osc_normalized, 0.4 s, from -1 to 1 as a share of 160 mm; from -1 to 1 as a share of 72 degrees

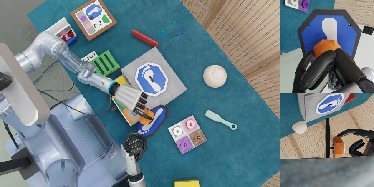R 313 -163 299, 83 43 -35, -23 84 49, 5, tips -17 93 108, -39 100 139, -39 76 93, -50 75 74, -64 75 60. L 361 -107 293, -2 -86 -50, 19 -50 85, 56, tips 14 87 131, 34 130 151, 30 71 85, 43 79 70, 57 75 56. Camera 304 -154 1217, 10 14 -99, 82 -58 0

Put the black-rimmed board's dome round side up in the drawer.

[0.000, 0.001, -0.002, 0.000, 0.000, 0.000, 1.00, 0.000, 0.000, 0.000, 0.000, 0.000, 0.000, 0.000, 0.000, 0.000, 0.000, 0.000, 0.000, 0.000, 0.000, 0.000, -0.004, 0.004, 0.003, 0.000, 0.000, 0.000, 0.31, 0.000, 0.000, 0.000, 0.000, 0.000, 0.000, 0.000, 0.000, 0.000, 0.000, 0.000, 0.000, 0.000, 0.000, 0.000]
